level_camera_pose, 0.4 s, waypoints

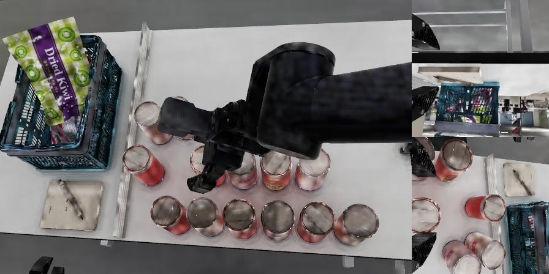R -136 701 243, -52 85 8, 15 0 99, 79. L -494 833 53, 7 31 95, 3 -95 30, 54. Camera 866, -15 91 38, 99 16 0
R466675311448585508515500599079 L376708263507531595503405530054

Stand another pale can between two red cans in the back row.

R464679325448585511520500598080 L376708263507530595503405530055
